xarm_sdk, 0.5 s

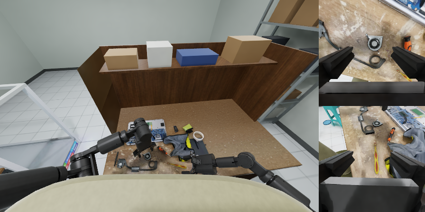R 369 -152 82, 18 69 -70, 97 -25 0, 78. L 451 95 70, 0 -1 -100, 49 -87 0, 78. Base. Camera 117 0 833, 73 0 -68, 0 -100 0
right.set_servo_cartesian([368.8, -151.9, 82.0, -180.0, -45.5, 75.3])
right.set_gripper_position(850)
left.set_servo_cartesian([450.8, 94.6, 70.4, 179.7, 0.2, 29.2])
left.set_gripper_position(850)
base.move(0.0, 0.0, 0.0)

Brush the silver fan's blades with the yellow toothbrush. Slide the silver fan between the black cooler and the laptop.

left.set_servo_cartesian([450.7, 94.4, 70.4, 179.7, 0.2, 29.3])
base.move(22.6, 1.4, -0.4)
